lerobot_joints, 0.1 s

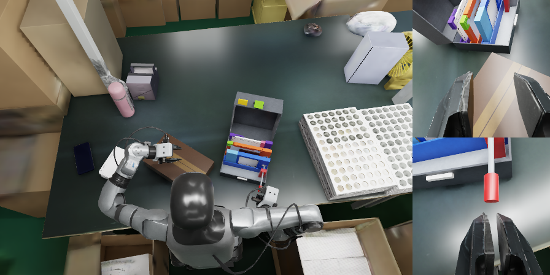R joints 5 -99 85 -46 79 -58 -28, 137 -242 77, 70 -1 -72, -28 -92 -26, 7. L joints -54 75 -22 -15 -41 24 -65, 278 78 238, 15 -82 -55, -95 2 -30, 36. Camera -131 -30 1120, 47 0 -88, -5 -100 -2
{"right_j1.pos": 4.9, "right_j2.pos": -99.4, "right_j3.pos": 85.3, "right_j4.pos": -45.6, "right_j5.pos": 79.2, "right_j6.pos": -57.5, "right_j7.pos": -27.9, "right_grip.pos": 9, "left_j1.pos": -53.7, "left_j2.pos": 74.7, "left_j3.pos": -22.3, "left_j4.pos": -15.5, "left_j5.pos": -41.3, "left_j6.pos": 24.4, "left_j7.pos": -64.6, "left_grip.pos": 46}

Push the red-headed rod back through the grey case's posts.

{"right_j1.pos": 2.0, "right_j2.pos": -99.5, "right_j3.pos": 83.6, "right_j4.pos": -44.8, "right_j5.pos": 84.3, "right_j6.pos": -54.8, "right_j7.pos": -25.7, "right_grip.pos": 9, "left_j1.pos": -53.7, "left_j2.pos": 74.7, "left_j3.pos": -22.3, "left_j4.pos": -15.5, "left_j5.pos": -41.3, "left_j6.pos": 24.4, "left_j7.pos": -64.6, "left_grip.pos": 46}
